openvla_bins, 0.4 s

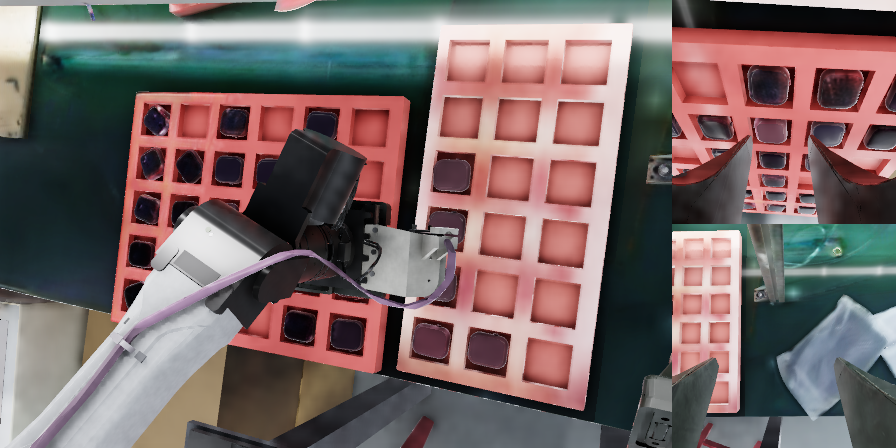R 236 81 347, 33 -78 52, 91 13 -39, 87. L -1 19 702, 43 0 90, -7 100 3, 42. Camera 723, -40 -5 -92

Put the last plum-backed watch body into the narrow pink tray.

128 128 128 128 128 128 255 115 118 140 129 127 126 118
